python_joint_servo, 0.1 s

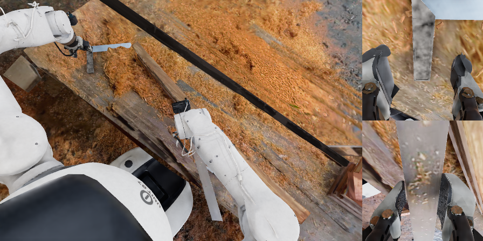R joints -4 -89 -18 -81 -6 21 72, 336 59 119, 3 -1 -100, 89 -45 3, 36. L joints 20 -6 24 -63 -45 14 -35, 233 697 72, 8 12 -99, 83 -56 0, 61. Camera 232 10 959, 13 14 -98, 74 -67 0
right.servo_j([-0.071, -1.559, -0.309, -1.405, -0.103, 0.361, 1.265])
right.gripper.move(0.036)
left.servo_j([0.344, -0.101, 0.412, -1.101, -0.785, 0.252, -0.616])
left.gripper.move(0.061)

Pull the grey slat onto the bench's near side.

right.servo_j([-0.074, -1.673, -0.333, -1.342, -0.045, 0.429, 1.253])
right.gripper.move(0.000)
